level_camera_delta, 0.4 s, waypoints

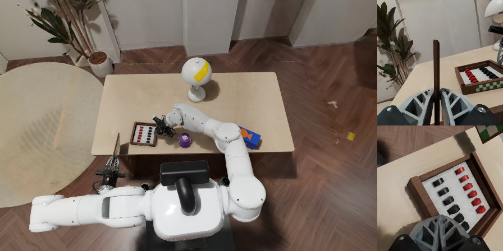R -195 1205 589, -58 82 -6, -70 -45 55, 0. L -398 1157 421, 4 9 100, 97 24 -6, 6. Camera 1251, 0 88 47, 100 0 0

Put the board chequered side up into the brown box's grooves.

R501502499500500499500 L518496487498500472494
